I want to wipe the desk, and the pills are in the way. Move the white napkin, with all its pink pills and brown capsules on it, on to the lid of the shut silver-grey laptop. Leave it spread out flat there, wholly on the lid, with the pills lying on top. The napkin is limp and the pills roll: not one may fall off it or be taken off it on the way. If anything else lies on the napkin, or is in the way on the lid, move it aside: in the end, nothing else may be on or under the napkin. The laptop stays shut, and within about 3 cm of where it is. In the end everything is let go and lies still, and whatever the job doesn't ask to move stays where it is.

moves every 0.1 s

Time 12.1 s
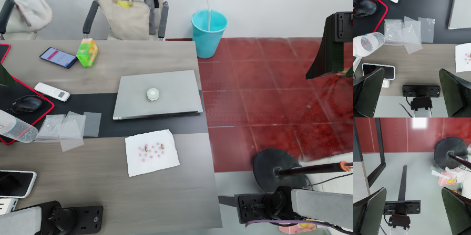C565 R584563313500588547600497505087 L405562302497587549600501505087

L511509506499503500487
L522518511498506500487
L521517511498505501492
L523516513499505501500
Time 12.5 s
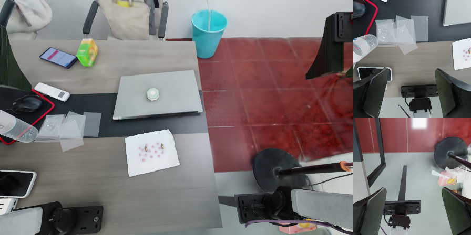C565 R584563313500588547600497505087 L411567304501589545600500498074

L522516516500504502500
L528523519499506502500
L521518516499504501500
L521519518499503501500
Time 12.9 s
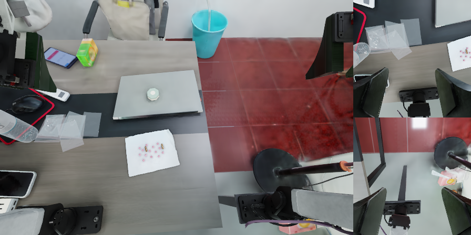C565 R584563313500588547600497505087 L419573308504590543599500490074

L522521519499503502500
L530526519498506502500
L522520516498504502500
L521520517499503501500
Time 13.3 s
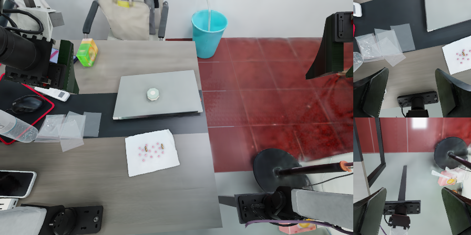C565 R584563313500588547600497505087 L428580313507591540598501482074

L523521518499504502500
L529526519498506502500
L523522515498504502500
L522522515498504501500
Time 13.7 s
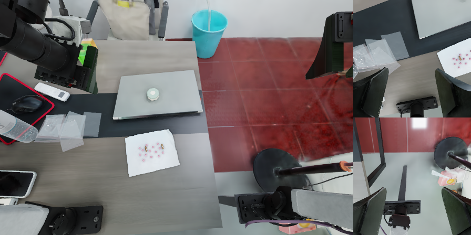C565 R584563313500588547600497505087 L436586317509592538597501475074

L524522516498504501500
L530526518498506502500
L524522514498505502500
L524520515499505502500
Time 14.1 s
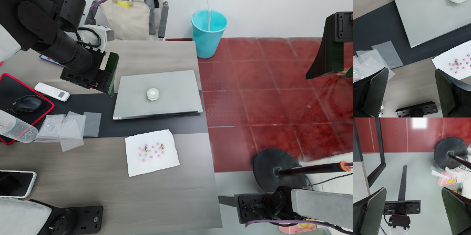C565 R584563313500588547600497505087 L444594321511594534595501468074

L525520517499505501500
L531524519498507501500
L525517517499505501500
L527514518500506501500
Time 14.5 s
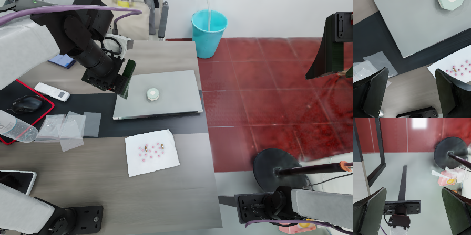C565 R584563313500588547600497505087 L452603325511595528592500462074

L529512519501507500500
L535517522500508500500
L527516516499507500500
L527517515499507501500
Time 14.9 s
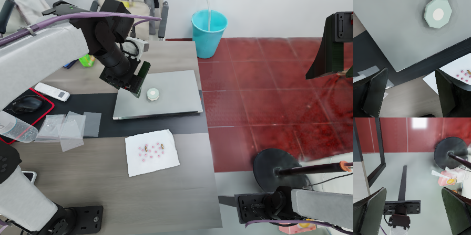C565 R584563313500588547600497505087 L460609330512596526590500457074

L527516515499508500500
L530516517499509500500
L528517513499509500500
L519511508499507500500
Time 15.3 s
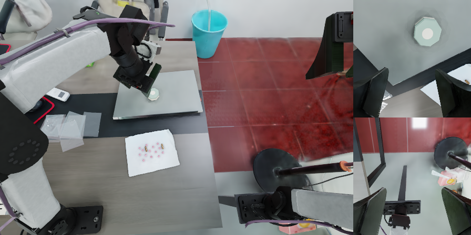C565 R584563313500588547600497505087 L467614335513596524587501451074

L516507506499506500500
L516505507499506499500
L517507505498506499500
L516509501497506500500
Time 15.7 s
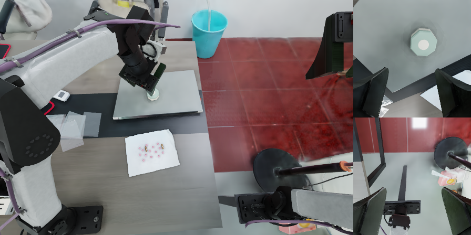C565 R584563313500588547600497505087 L470616338514596525586501449074

L514509499497505500500
L513507498497505500500
L512506499497505500500
L512507499496505500500
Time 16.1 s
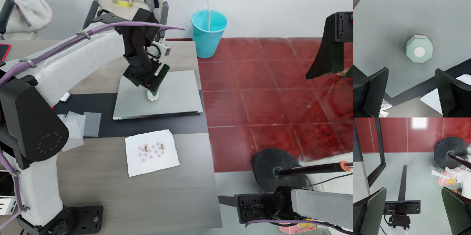C565 R584563313500588547600497505087 L473618340514596525585501447074

L510507497496505500500
L508506494496504500500
L506504493496504500500
L505503493496503500500
L505503493496503500500
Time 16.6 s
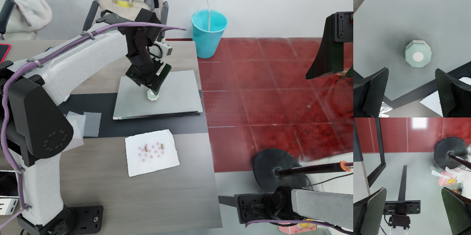C565 R584563313500588547600497505087 L474619341515596525584501446074

L505503493496503500500
L504503493496503501500
L502502494497502501500
L500501496
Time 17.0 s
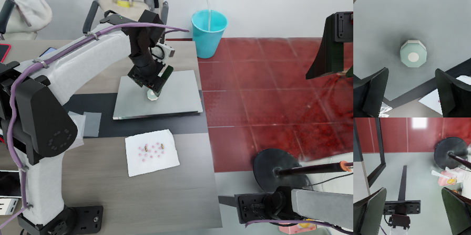C565 R584563313500588547600497505087 L476619339516596522583499444074

L499500498
hold
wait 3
L503505503
L507510506
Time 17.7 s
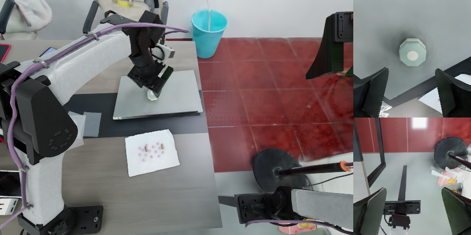C565 R584563313500588547600497505087 L475619339515597521582499443074

L506510505
L505513504
L503512502
L502513503
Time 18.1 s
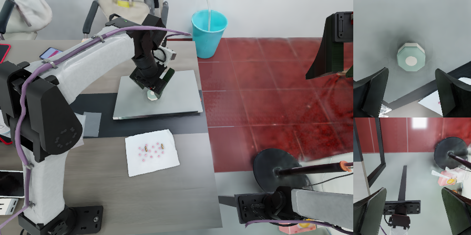C565 R584563313500588547600497505087 L476622339515597520582499443074

L502514502
L502514502
L502515502
L501517502
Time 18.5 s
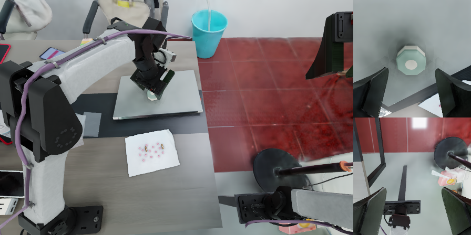C565 R584563313500588547600497505087 L476625339515597520582499443074

L501517501
L502515502
L502512502
L502509502
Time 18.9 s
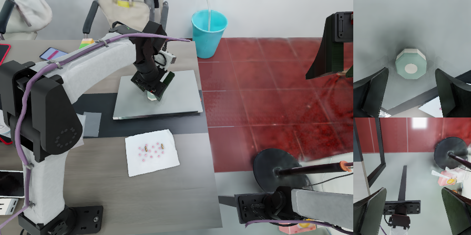C565 R584563313500588547600497505087 L476626339515597520582499443074

L501509501
L501509501
L501509500
L501507500
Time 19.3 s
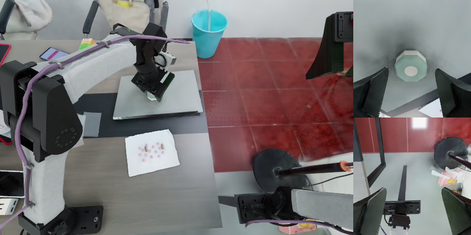C565 R584563313500588547600497505087 L476628339515597520582499443074

L501504501
L501501502
hold
hold
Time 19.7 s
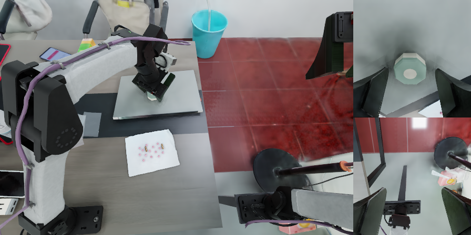C565 R584563313500588547600497505087 L477629340516597521582499443074

hold
hold
L499500500500500500460
L499500500500500500460
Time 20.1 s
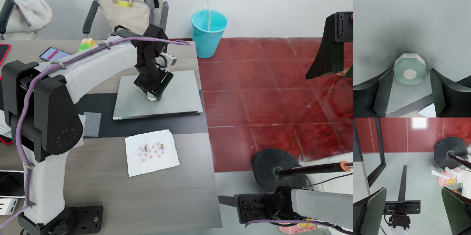C565 R584563313500588547600497505087 L477629340515597521582499443051

L499500500500500500476
L499500500500500500489
L499500500500500500489
L499500500500500500489
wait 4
L499486500
L499471500
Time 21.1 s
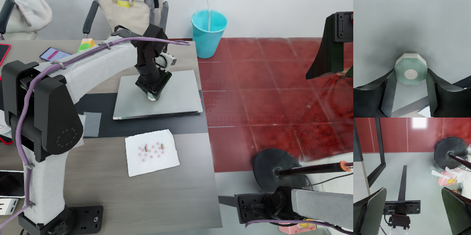C565 R584563313500588547600497505087 L477628340515597521582499443045

L497451497
L495434495
L483446481499496501490
L471462467498493501490
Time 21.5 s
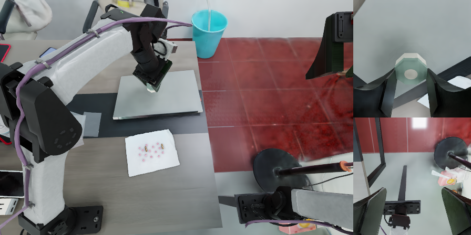C565 R584563313500588547600497505087 L477617339516596522583499444045

L465473460497490502490
L466474463500489500490
L467475473505488498490
L465480475506487498490
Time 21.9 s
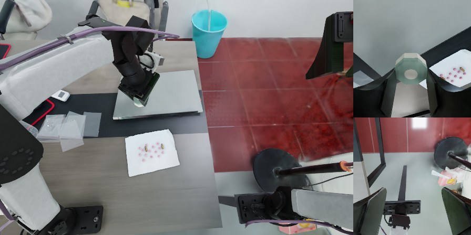C565 R584563313500588547600497505087 L466616323512598515587497451045

L467482478508487498490
L469482481508487498490
L470483481508488498490
L469484481508488499490
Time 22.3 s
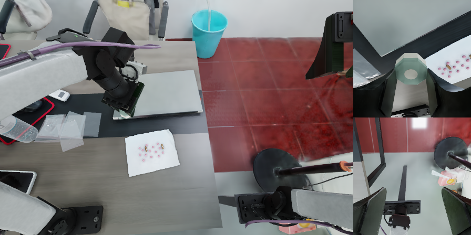C565 R584563313500588547600497505087 L456616313510598517592497461045

L468486479508487499490
L468486478508488499490
L468487478507488499490
L468488478507488499490
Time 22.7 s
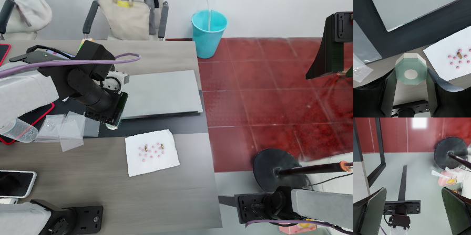C565 R584563313500588547600497505087 L447616302508598519596498471045

L468489477507488500490
L469495477506487500490
L469501477506487500490
L471505479506487500490
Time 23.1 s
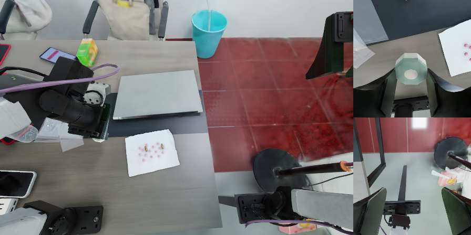C565 R584563313500588547600497505087 L437618292506598520598498482045

L478514487505490501490
L486518496506493501490
L491520503506496500490
L492517506507496500490
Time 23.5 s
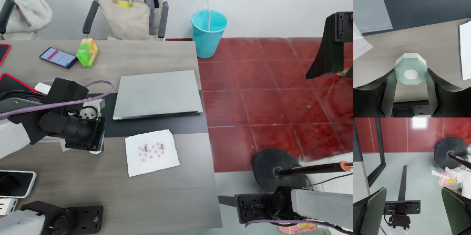C565 R584563313500588547600497505087 L433627286504598519599498488045

L494506511508497500490
L496504512508498500490
L497503512507498500490
L496505509505498501490
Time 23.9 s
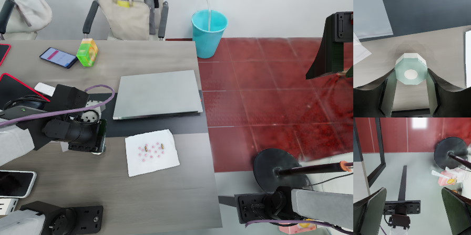C565 R584563313500588547600497505087 L433631287504597522599498489045

L496505509504498501490
L496505508504497501490
L496505507504497501490
L496504507504497501490
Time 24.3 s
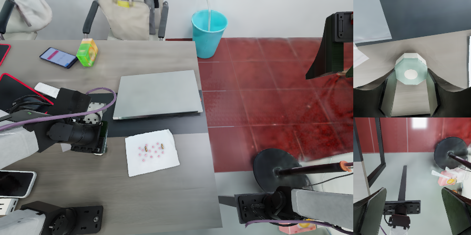C565 R584563313500588547600497505087 L433634287504597523599498489045

L496504508503498501490
L496501508503498501490
L496499507503498501490
L496499507503498501490
L496499507503498501490
L496499507503498501490
L496499507503498501490
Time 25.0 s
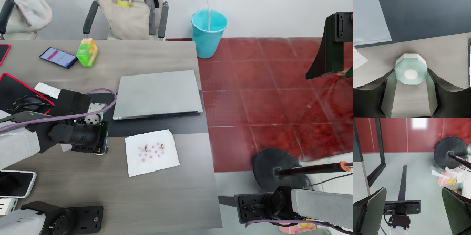C565 R584563313500588547600497505087 L433635287504597524599498490045

L496499506503498501490
L497499505
L497499504
L497499503
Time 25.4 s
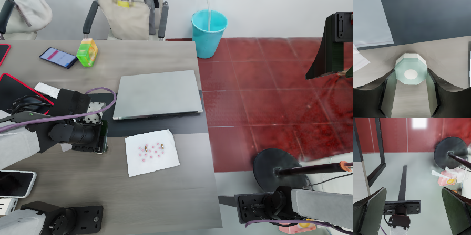C565 R584563313500588547600497505087 L432635288504597525600498490045

L498499502
L498499501
hold
hold
hold
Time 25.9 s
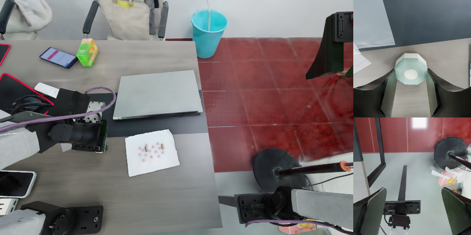C565 R584563313500588547600497505087 L432635289504596526600499491045

R488509497499499500460 L499499499500500501522
R476517493497499500460 L499498499500500500522
R478515494498499501460 L500498499500500500517
R477510493501501500482 L501498499
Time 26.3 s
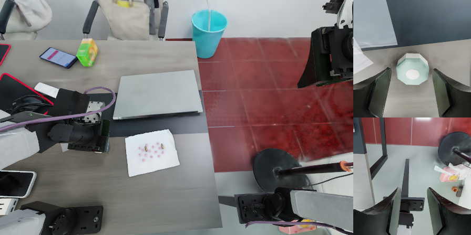C565 R577570312496592540599499510036 L431635289502596526600500492065

R476510493503503500489 L502497499
R469515490501502500500 L502496499
R478510494502503500500 L502496499
R479510496502504500500 L502491499
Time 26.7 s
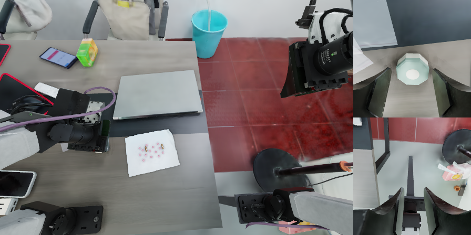C565 R568576308495593537599500513031 L431635289502596526600500492065

R477513496502504500500 L502486500
R469517492501502500500 L502481501
R478511495502503500500 L502482502
R479511496502504501500 L504476502
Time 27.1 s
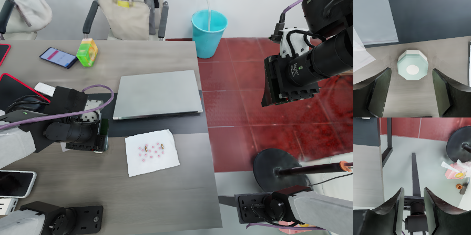C565 R559583306495594533599500515031 L431632289502596527600500492065

R477513496502504501500 L505472500
R469518492501503501500 L506467499
R477512495502503501500 L505474499
R478512497502504501500 L506481495498499499500
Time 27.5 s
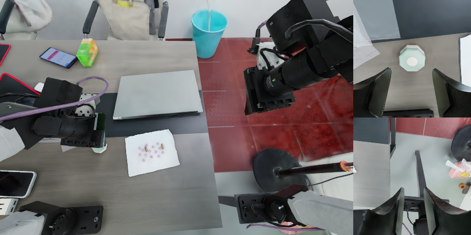C565 R550589303493595531599501517031 L432625290503596528600499493065

R476514497501504501500 L508487493497499499500
R469520494500502500500 L510486495497498499500
R477516496 L510487498
R477519498499504500500 L513487498498496498500
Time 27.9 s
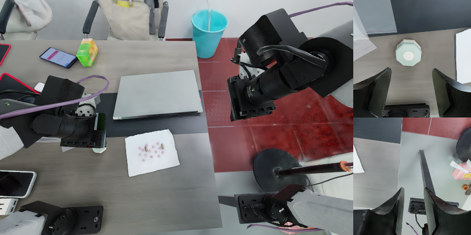C565 R541594300492595529598503519031 L433624288503597526600498496065

R474522498498504500500 L515489495497494498500
R467527494497502500500 L519489494496492497500
R476522496498503500500 L515491495497493498500
R476521497498503500500 L516494494496492498500
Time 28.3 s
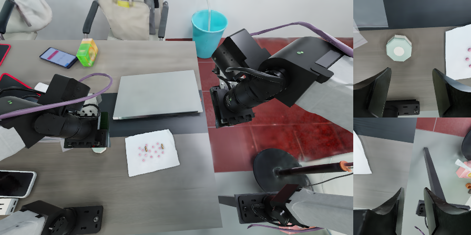C565 R533600298491596526598503521031 L437622287504597525600496501065

R473521497498503500500 L519496493495491498500
R466526494497502500500 L523496492494490497500
R475522495498502499500 L519496495495492498500
R476522495498503500500 L518497494496492498464
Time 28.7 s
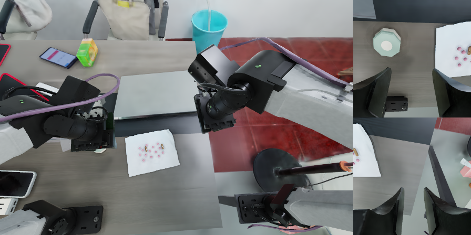C565 R523607295491597522598504522031 L443622285504598521599493511059

R473522495498503500500 L519498494496492498464
R467527492497502500500 L521500492496492498478
R475522494497502500500 L516499494496494498500
R475521494497502501500 L519501494497495499500
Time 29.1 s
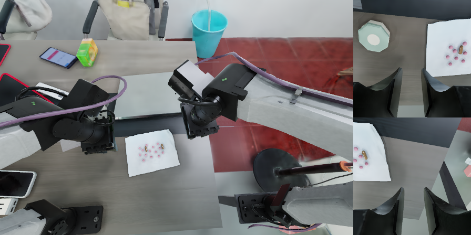C565 R514614293491598519597505522031 L448623284505598520598492517030

R473520494497502501500 L522502493497496499500
R470522492496501501500 L525504492497497499500
R471519492496501501500 L522503495498497499500
R478509497498502503500 L515501499499497499500
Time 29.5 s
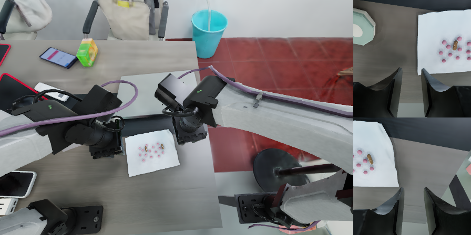C565 R508622290493599516597504523031 L453625280505599516598492520030

R479504499499502504500 L513501500
R480503499499501503500 L512501501
R480505498498501502500 L513501500
R482505497 L512501501500499500500
